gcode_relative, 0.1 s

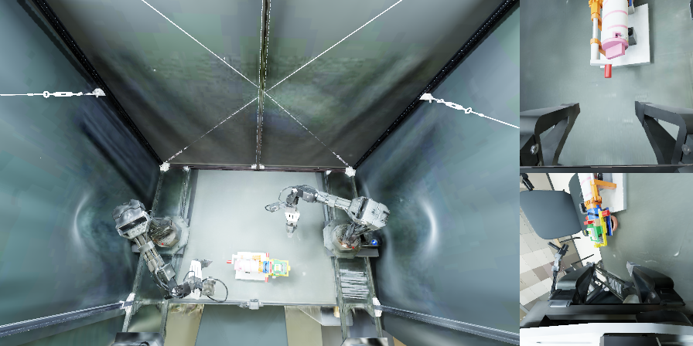R 8 -161 191, -74 10 -67, 65 -18 -74, 63. L -170 205 180, 37 -49 -79, -90 2 -43, 63. Camera -196 16 1252, 43 -2 -90, 1 -100 3

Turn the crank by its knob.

T1 G91 G1 X0.1 Y0.0 Z0.3 A0.0 B0.0 C0.0 S63.6
T2 G91 G1 X0.0 Y0.0 Z0.0 A0.0 B0.0 C0.0 S63.5
